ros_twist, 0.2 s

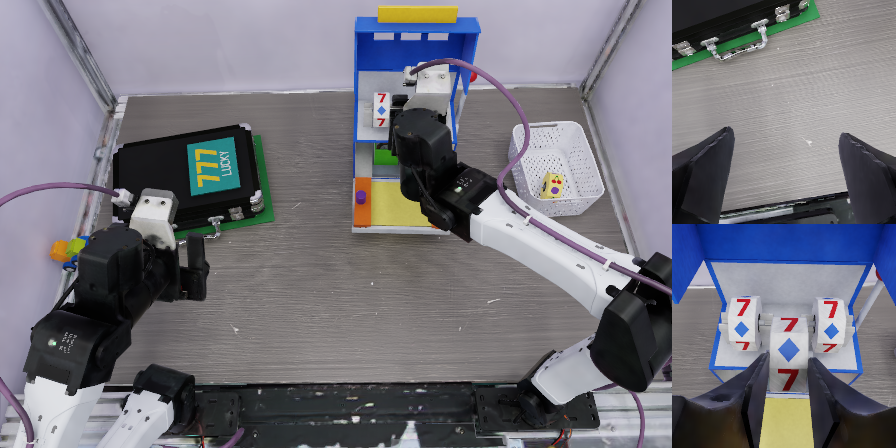R 404 -101 305, 98 -6 -18, -6 -100 1, 28. L 182 266 251, 81 -13 -57, -16 -99 0, 77. Camera -168 15 970, 49 1 -87, -1 -100 -2

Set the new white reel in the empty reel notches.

right_twist: {linear: {x: 0.079, y: -0.007, z: -0.021}, angular: {x: 0.00, y: 0.00, z: 0.00}}
right_gripper: {position: 0.000}
left_twist: {linear: {x: 0.000, y: 0.000, z: 0.000}, angular: {x: 0.00, y: 0.00, z: 0.00}}
left_gripper: {position: 0.078}
